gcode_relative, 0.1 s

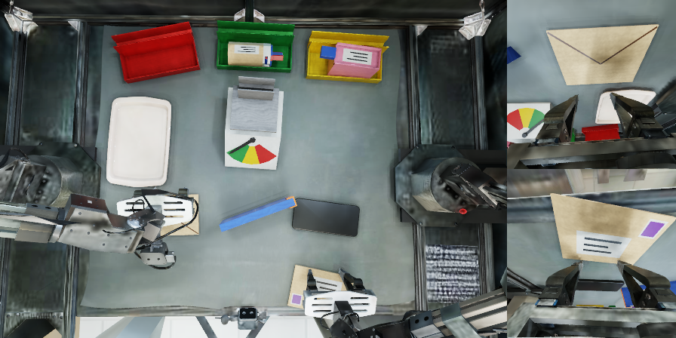R -217 -191 18, 27 1 -96, 1 100 1, 66. L -18 187 40, 27 2 -96, -3 100 1, 66. Camera -10 -1 705, 7 -2 -100, 0 -100 2

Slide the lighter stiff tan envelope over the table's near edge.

T1 G91 G1 X-2.9 Y-0.1 Z0.3 A0.0 B0.0 C0.0 S65.7
T2 G91 G1 X0.0 Y0.0 Z0.0 A0.0 B0.0 C0.0 S66.2
